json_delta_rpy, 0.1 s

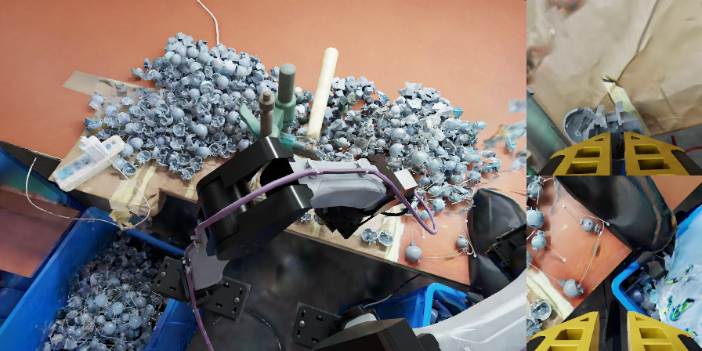R 180 -358 208, 29 -29 -91, -71 -71 0, 13. L 232 -63 51, 11 23 -97, -49 -83 -26, 4. Camera -35 1 702, 44 14 -88, 31 -95 0

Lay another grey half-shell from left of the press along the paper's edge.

{"left": {"position": {"x": 0.1, "y": -0.1, "z": -3.3}, "grip": 0.00}}
